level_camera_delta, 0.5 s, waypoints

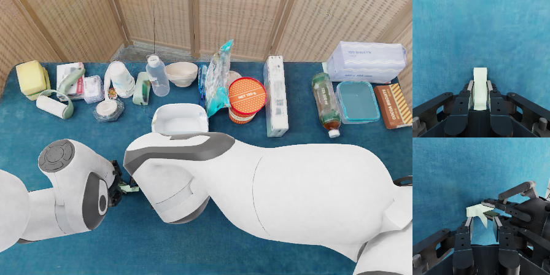R -178 765 158, -67 74 2, -74 -67 -7, 30. L -246 813 156, 8 100 1, -10 0 100, 16. Camera 835, 1 93 36, 100 -1 0

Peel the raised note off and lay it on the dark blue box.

R490511500500500500501 L500500500500500500484
